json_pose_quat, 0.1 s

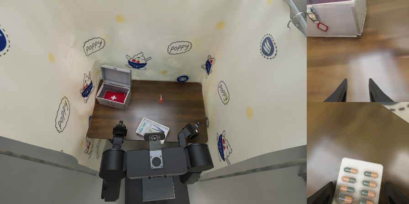R 289 -329 14, 28 -46 -84, -85 -52 -1, 66. L 353 240 96, 85 -2 -53, -14 -97 -18, 29. Camera -112 20 1296, 48 -3 -88, -7 -100 0
{"right": {"position": [0.289, -0.329, 0.014], "rotation": [0.134, 0.837, -0.470, 0.245], "gripper": 0.066}, "left": {"position": [0.353, 0.240, 0.096], "rotation": [0.046, -0.867, 0.108, -0.484], "gripper": 0.029}}

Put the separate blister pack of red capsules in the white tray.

{"right": {"position": [0.290, -0.325, 0.011], "rotation": [0.134, 0.842, -0.463, 0.242], "gripper": 0.059}, "left": {"gripper": 0.030}}
